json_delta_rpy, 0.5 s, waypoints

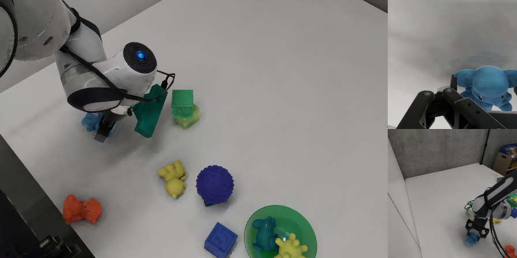R 482 291 32, -18 39 -90, -86 -50 -4, 72. Camera 283 -246 831, 38 38 -84, 71 -70 0

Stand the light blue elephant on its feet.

{"arm": {"position": {"x": -9.1, "y": -2.1, "z": 52.0}, "rotation": {"roll": -10.6, "pitch": 15.9, "yaw": -17.5}, "grip": 0.36}}
